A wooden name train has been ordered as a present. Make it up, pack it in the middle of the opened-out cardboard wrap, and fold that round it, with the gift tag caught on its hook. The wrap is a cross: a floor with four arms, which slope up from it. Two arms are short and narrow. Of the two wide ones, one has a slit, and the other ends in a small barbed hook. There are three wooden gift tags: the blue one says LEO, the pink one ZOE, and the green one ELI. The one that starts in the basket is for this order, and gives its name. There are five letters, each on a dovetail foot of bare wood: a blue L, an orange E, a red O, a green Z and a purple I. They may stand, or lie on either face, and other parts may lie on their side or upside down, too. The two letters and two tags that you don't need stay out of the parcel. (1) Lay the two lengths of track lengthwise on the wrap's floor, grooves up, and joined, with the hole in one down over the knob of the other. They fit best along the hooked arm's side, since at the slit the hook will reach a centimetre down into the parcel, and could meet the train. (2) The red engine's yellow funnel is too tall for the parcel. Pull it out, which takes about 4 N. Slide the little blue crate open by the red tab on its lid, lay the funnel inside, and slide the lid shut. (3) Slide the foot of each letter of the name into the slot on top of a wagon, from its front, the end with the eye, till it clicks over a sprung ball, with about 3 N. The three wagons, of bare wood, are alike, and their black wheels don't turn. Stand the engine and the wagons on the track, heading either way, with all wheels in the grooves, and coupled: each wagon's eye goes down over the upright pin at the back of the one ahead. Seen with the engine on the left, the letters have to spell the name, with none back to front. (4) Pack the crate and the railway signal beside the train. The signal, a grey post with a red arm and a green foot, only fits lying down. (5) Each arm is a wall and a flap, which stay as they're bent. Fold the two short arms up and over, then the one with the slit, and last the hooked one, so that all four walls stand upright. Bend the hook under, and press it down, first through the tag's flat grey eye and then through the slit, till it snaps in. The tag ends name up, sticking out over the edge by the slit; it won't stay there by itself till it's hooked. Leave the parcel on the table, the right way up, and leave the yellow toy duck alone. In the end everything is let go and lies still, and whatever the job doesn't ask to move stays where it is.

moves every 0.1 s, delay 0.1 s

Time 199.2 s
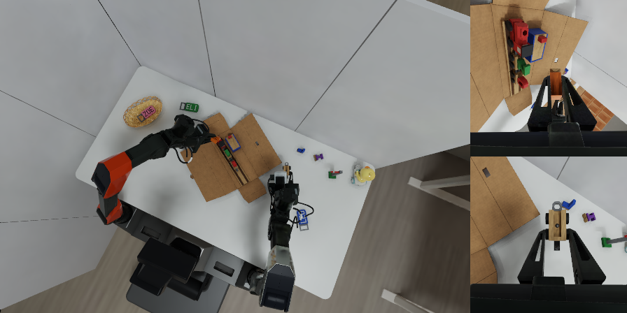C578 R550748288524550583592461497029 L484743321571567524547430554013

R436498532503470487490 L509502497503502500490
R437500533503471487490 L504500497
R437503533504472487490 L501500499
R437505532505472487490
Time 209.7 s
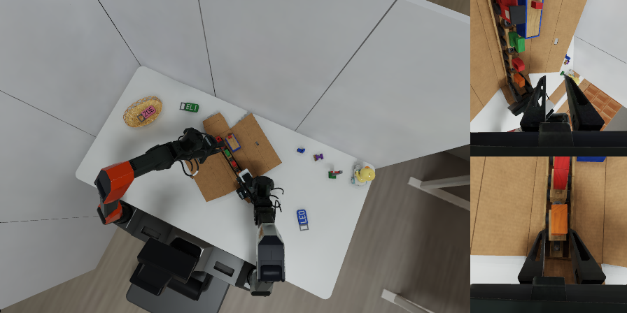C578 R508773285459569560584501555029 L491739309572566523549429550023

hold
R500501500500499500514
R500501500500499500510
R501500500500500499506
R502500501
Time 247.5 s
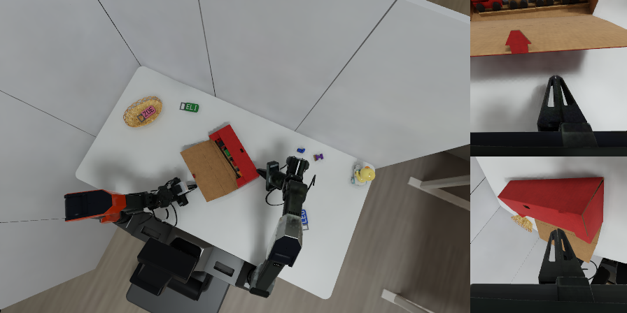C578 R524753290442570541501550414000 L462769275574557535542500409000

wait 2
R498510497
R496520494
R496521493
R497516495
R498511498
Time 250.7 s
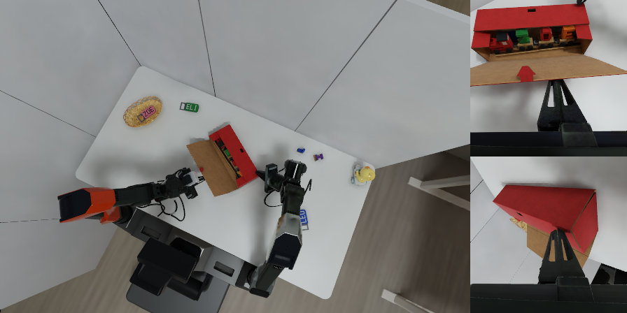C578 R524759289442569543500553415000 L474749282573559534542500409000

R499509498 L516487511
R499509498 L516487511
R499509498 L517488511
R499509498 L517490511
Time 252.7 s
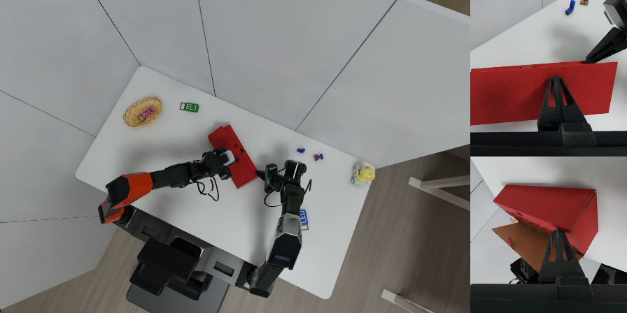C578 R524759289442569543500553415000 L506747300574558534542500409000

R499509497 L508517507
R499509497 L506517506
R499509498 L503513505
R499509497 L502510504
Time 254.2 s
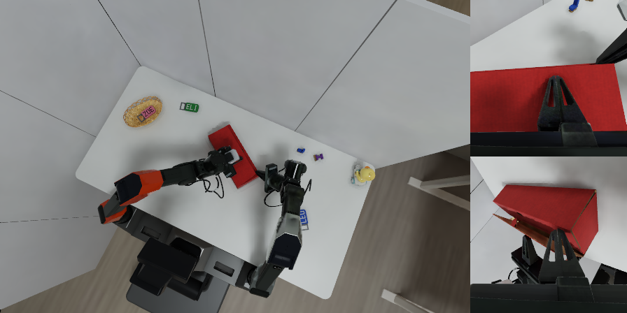C578 R524759289442569543500553415000 L509754302574557535542500409000

R499509497
R507497499 L499492498
R515486501 L498483496
R523479496505499489500 L487460502502498497500
R527475491514497479500 L478440509505497493500
R516474487514496481500 L461437520507496493540
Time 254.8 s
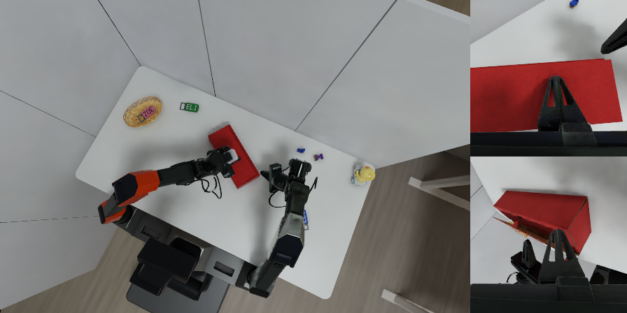C578 R531757287451576542510553416000 L505745303574557536543501410000

R507473490513497485500 L448451528507495496540
R502481494508498492500 L439472532505493501536
R498487497504498498500 L437481531504493504516
R498493499 L436489531503494506505
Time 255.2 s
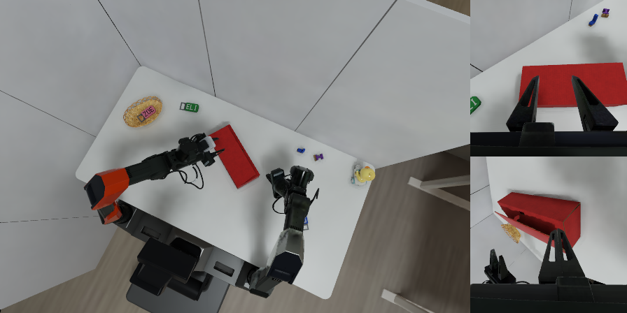C578 R533751284460578549519559422000 L486733313571554545549508413044

R498496500 L436493532502494506500
R499496500 L435498532500493506500
R499496501 L436502532499493507500
R499497500 L436505532498494507500
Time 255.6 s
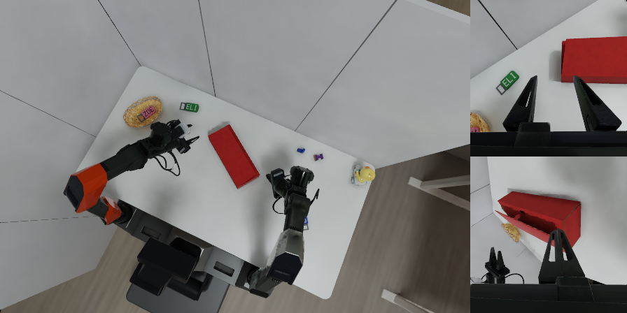C578 R533751284460578549520559422000 L461734326561561551554514417046

R499498500 L437507532498494507500
L437511533496493507500
L438514533495493506500
L439516533494493505500
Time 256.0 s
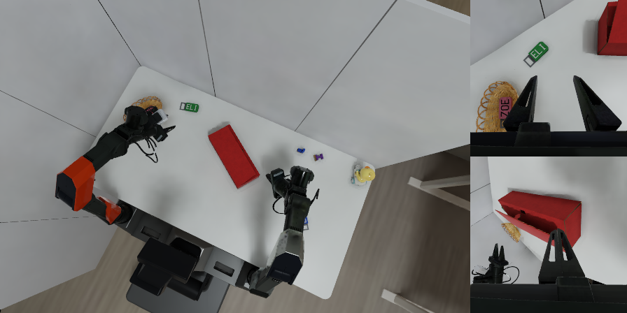C578 R533750284460577549520560422000 L436739338550570551558517420046

L440521532492494505500
L442526532490494504500
L444528531489494503500
L453531526488494502500
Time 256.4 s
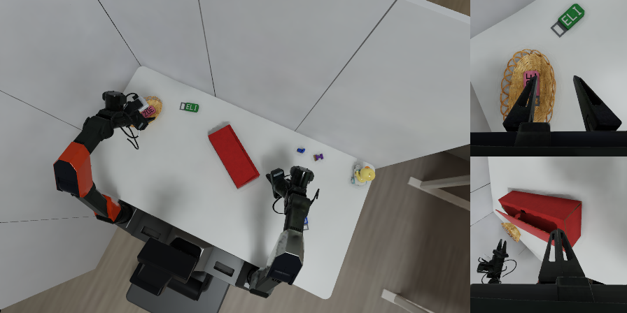C578 R533750284460577549520560422000 L413749350542579544562511422046

L461532522488495502500
L477526513491498501500
L489519508494499500500
L497507503
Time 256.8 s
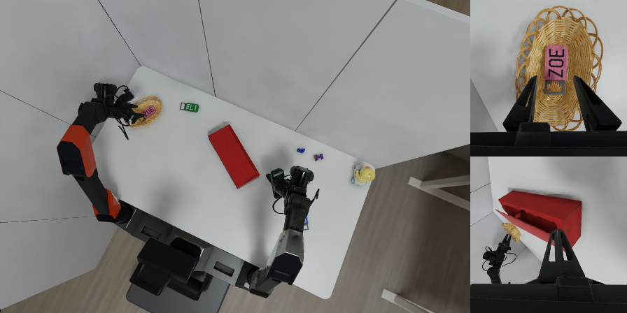C578 R533750284460577549520560422000 L399762356537587533566500425046

L501498502
L501495502
L501494502
L502494502
L502495501
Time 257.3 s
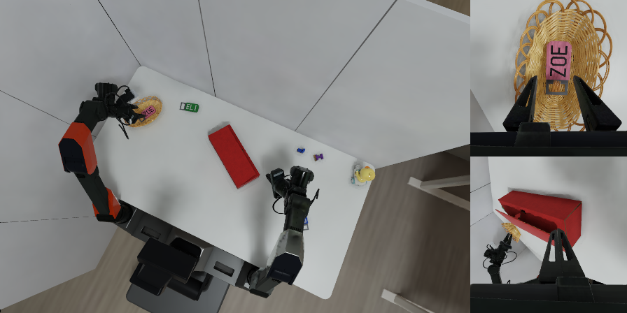C578 R533750284460577549520560422000 L399764357537587531566499425046

L501496501
L501497501
L501498501
hold
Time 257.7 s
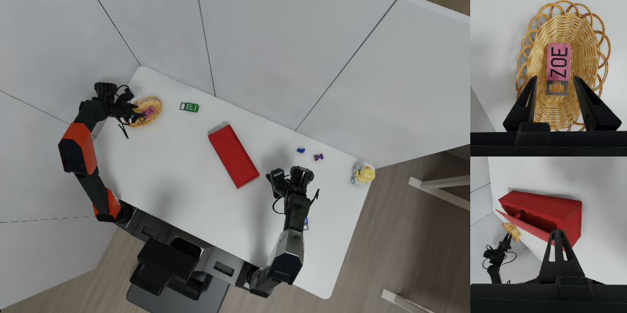C578 R533750284460577549520560422000 L399763357538587532566499425046

hold
L505508499500502500500
L509517497500504501500
L509522497499504501500
L506522500
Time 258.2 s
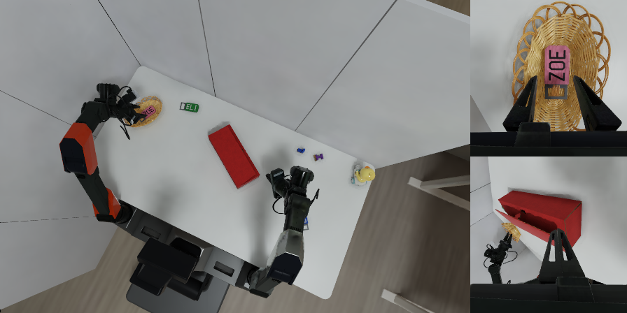C578 R533750284460577549520560422000 L401766357538587532564500423046

L503518502
L502515500
L501508499
L501505499
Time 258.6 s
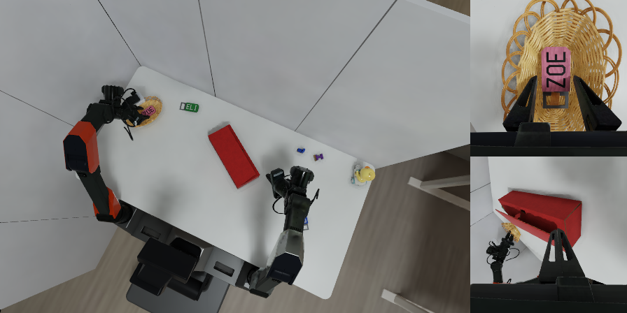C578 R533750284460577549520560422000 L402771358539587532563500422046

L501503500
L500503499
L500504499
L500504500
L500503500
hold
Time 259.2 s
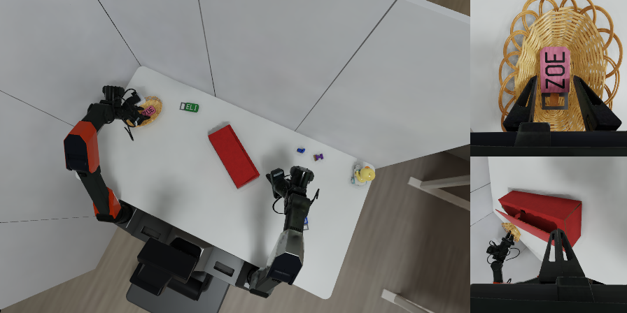C578 R533750284460577549520560422000 L402771358539587531562500422046

hold
hold
L499501500
L497501500
L497501500
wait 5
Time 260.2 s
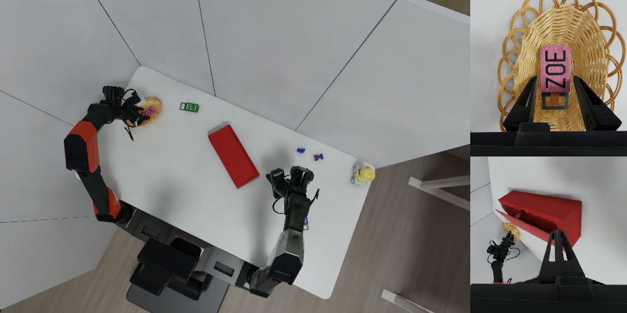C578 R533750284460577549520560422000 L402772357539587531562500422046

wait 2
L501501500
L502502499
L502501499500499500479
L501500499500500500479
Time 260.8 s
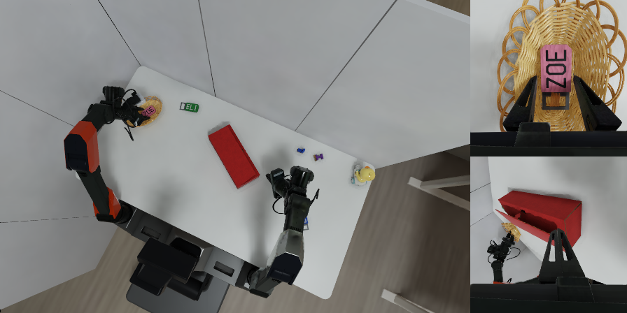C578 R533750284460577549520560422000 L402772357539587531563500422042

L501499500500500500489
L501499500500500500489
L501499500500500500489
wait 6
L498485499
L497472499
L501455490507499499490
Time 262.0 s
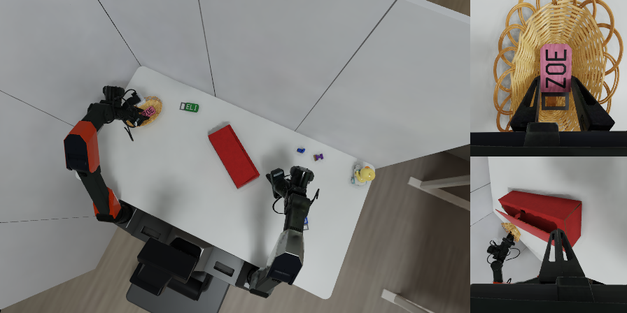C578 R533750284460577549520560422000 L402770356538588529563498422037

L506444481512498499490
L513458460511497498490
L520478446509496496490
L520511439501497497490
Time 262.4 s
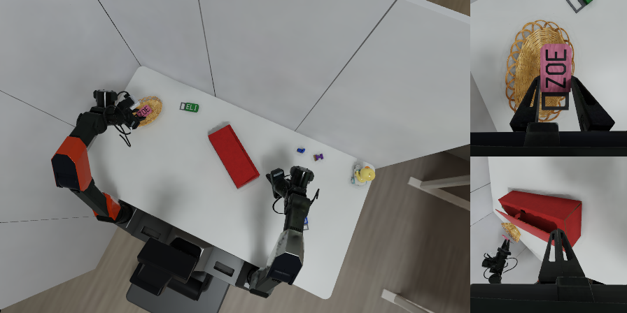C578 R533750284460577549520560422000 L405754347539582542567506426037

L519529442497498498490
L514541453493498500490
L511543462491499501490
L506532477493499502490
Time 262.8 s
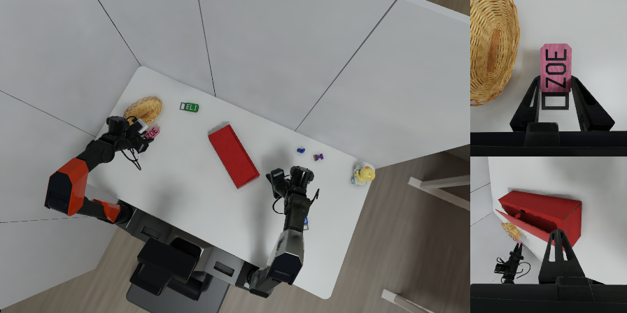C578 R533750284460577549520560422000 L412764327539583540570501429037

L502523486494500502490
L500511495
L500505499
hold
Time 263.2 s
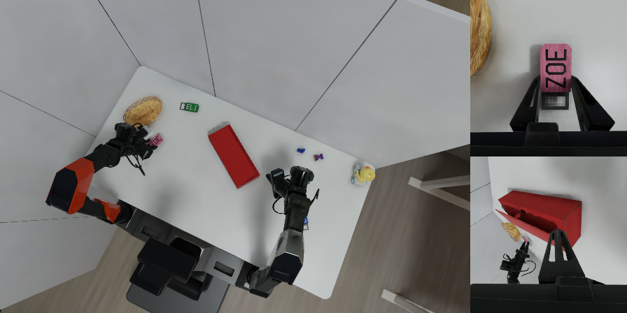C578 R533750284460577549520560422000 L413771322537586535571498429037

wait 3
L499507500
L498513501
L498515499
L498512499
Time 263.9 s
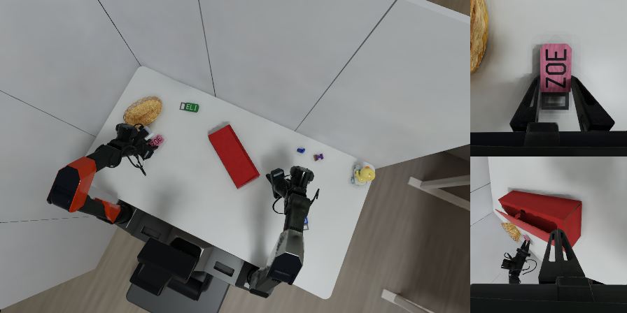C578 R533750284460577549520560422000 L413774322537586535571498430037

L499507499
L499505500
L499504499500500500514
L498503499499500500506
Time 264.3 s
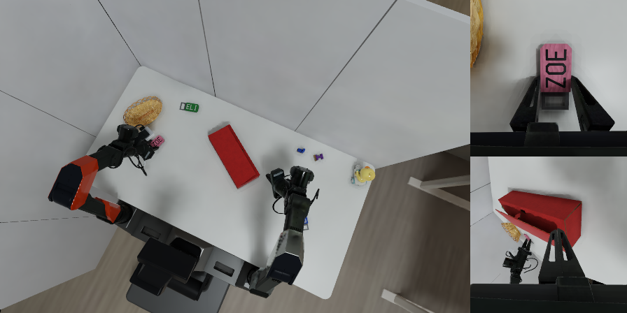C578 R533750284460577549520560422000 L413776323537586536571499430038

L498503498
L498503498
L498503498
L498503498
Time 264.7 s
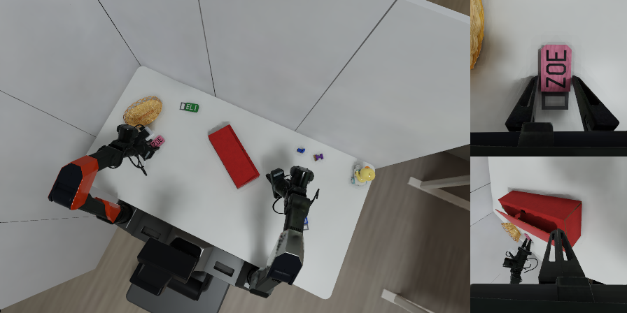C578 R533750284460577549520560422000 L413776323538585536571498429043

L498503498
L499503498
L499503498
L499503498
L499503498
L499502498
L499502498
L499503498
L499502498
L497489496
L495476494
L497471498507499494500
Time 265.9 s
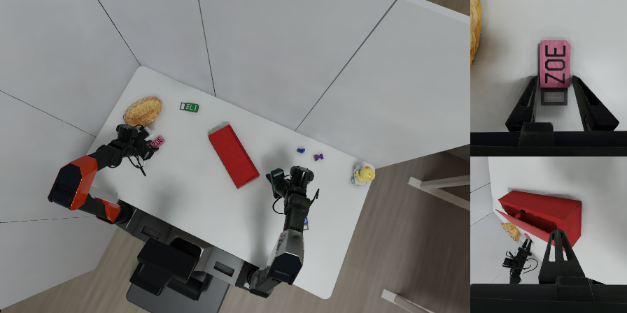C578 R533750284460577549520560422000 L411776320536588532571496430043

L502470506517499487500
L504482505519500485519
L505491505519501485519
L504495504514501489510
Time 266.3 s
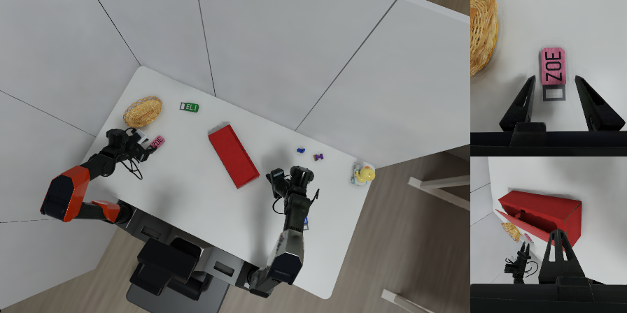C578 R533750284460577549520560422000 L412769321548574546571498429055

L502496502509500493500
L502493504506500496500
L502494503504501498500
L502492504504501498500
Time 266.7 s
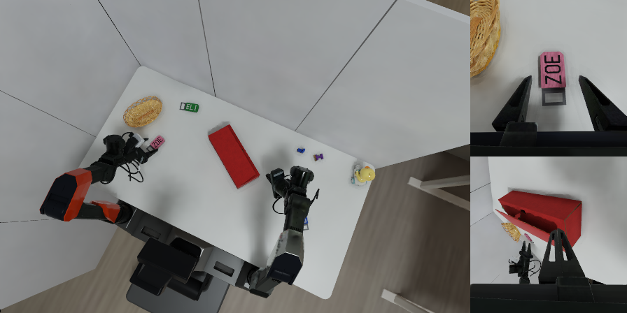C578 R533750284460577549520560422000 L412770321554567551570498429061

L502492504504500499500
L502492504504500499500
L503492504504501499500
L502494503
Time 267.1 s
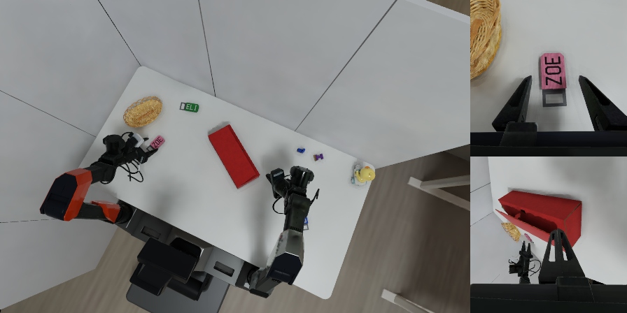C578 R533750284460577549520560422000 L412769322554566552570498429061

L501496502
L501497501
L501497501
L500498501
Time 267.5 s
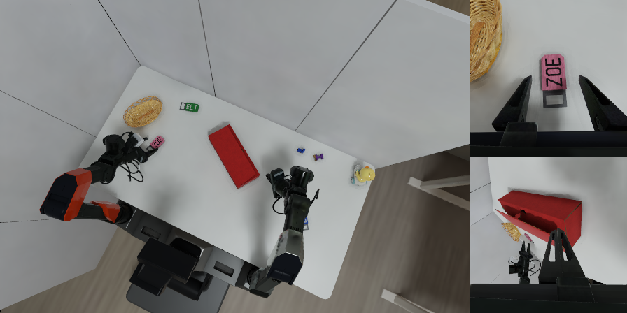C578 R533750284460577549520560422000 L413769322555565553570499429061

hold
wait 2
L504506505500497500500
L508513509501494501500
L509520506500496502500
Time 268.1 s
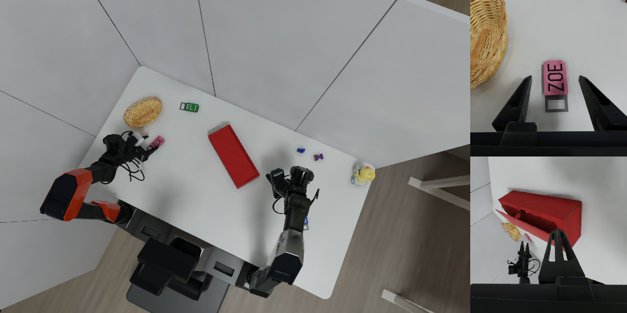C578 R533750284460577549520560422000 L414768324553563556572501431061

L508523502
L504517502
L502513501
L500508500
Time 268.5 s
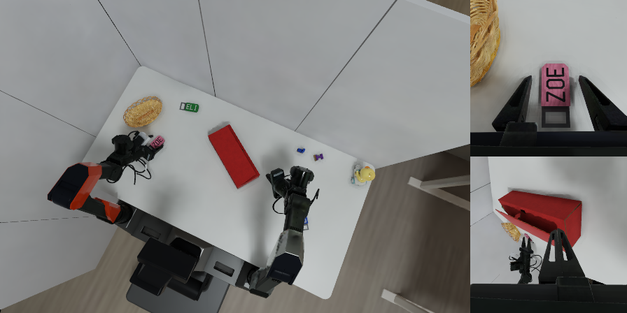C578 R533750284460577549520560422000 L416774326552564557573502432061

L500505499
L499503499
L499503499
L499503499
L499503499
L499503499
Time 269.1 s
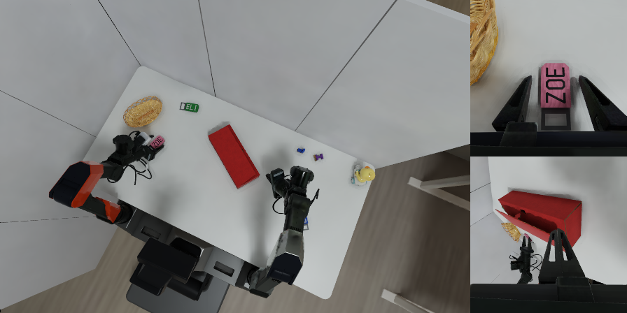C578 R533750284460577549520560422000 L416775326551564557573502432061

hold
hold
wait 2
L499501500
L499502500
